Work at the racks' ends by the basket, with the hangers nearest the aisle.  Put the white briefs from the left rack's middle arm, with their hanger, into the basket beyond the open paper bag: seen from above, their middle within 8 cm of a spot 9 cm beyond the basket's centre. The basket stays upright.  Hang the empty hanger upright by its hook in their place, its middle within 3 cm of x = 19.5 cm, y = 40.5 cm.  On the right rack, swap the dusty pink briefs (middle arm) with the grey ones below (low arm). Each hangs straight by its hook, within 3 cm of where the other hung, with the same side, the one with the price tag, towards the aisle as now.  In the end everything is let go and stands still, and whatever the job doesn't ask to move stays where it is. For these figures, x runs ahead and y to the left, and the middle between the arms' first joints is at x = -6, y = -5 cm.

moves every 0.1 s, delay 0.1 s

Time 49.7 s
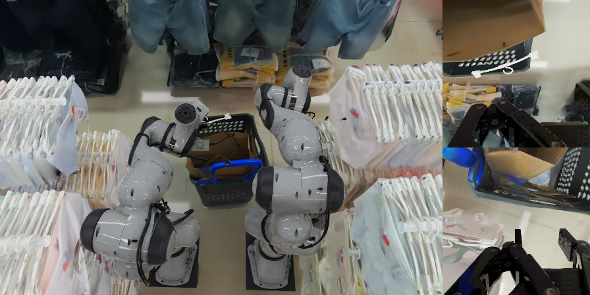C561 R554787437487599502465493593048e547681323 L465782427492591540401495491074e447684292

R481521524498498505500 L477488490501487502500
R482521523498498504500 L477489489501487502500
R479521523497498504500 L476488489501487502500
R488512514498499503500 L485493494501493501500
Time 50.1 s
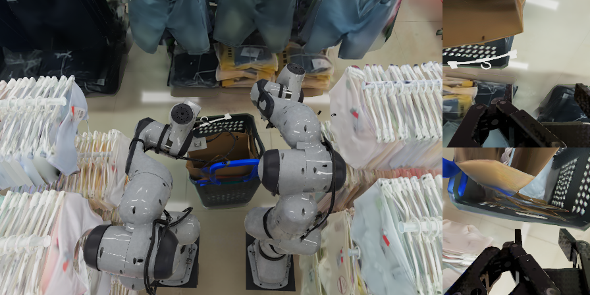C561 R546796445480598498463494593048e551683337 L455777423484591539404494472074e450687285

R489512514498499503500 L486493494501492501500
R485514516498499503500 L482492491501489500500
R478523523497498504500 L475486487501487502500
R487516517 L485491491501492501500
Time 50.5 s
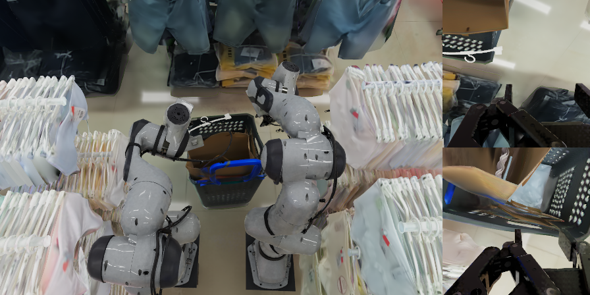C561 R539804453475597494461495592048e554686347 L447772419477590537410495457074e453690279

R490512514499499501500 L487493492500492501500
R485513514498499501500 L482492491501489501500
R478524521497499502500 L475486487501487502500
R488517516 L485491491501492502500
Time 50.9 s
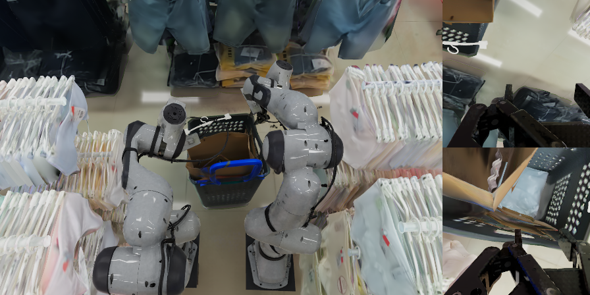C561 R533811459473596491460497591048e555691357 L440769415472589535417495445074e456693275

R490512515499499500500 L486493492500492501500
R485512515498499500500 L482492490501489500500
R477523520497499500500 L476486486501486501500
R488518514 L486491491501492502500
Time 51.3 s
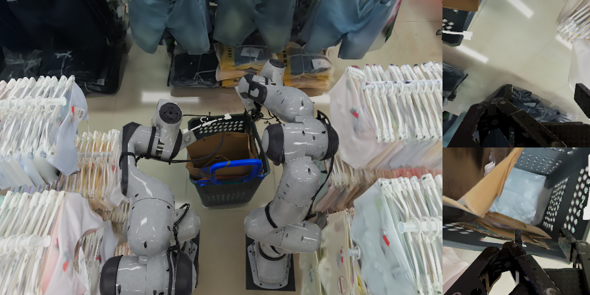C561 R528816465473596489459498591048e556697365 L434766412468589532424496435074e459696272

R490512513499500500500 L487493492500492502500
R485513515498500500500 L482491489501489501500e505504496
R477523520497499499500 L476486485501486501500e509507493
R479527521497499498500 L478486484502487501500
